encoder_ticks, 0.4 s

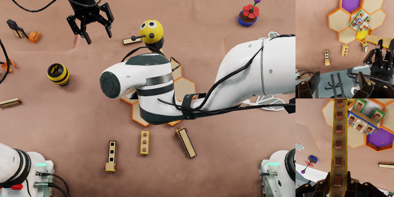R joints 56 22 17 -98 -50 98 -87, 352 -15 256, 57 -37 -73, 14 92 -36, 32. L joints -14 8 -13 -99 -28 84 -25, 385 188 362, -55 -31 -78, 11 -95 30, 76. Camera -89 19 1042, 36 1 -93, 0 -100 -2
2689,2301,2244,933,1483,3168,1061,32,1894,2139,1897,920,1724,3004,1767,76

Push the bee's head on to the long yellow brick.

2617,2371,2265,1069,1696,3120,991,0,1894,2144,1896,921,1721,3003,1766,76
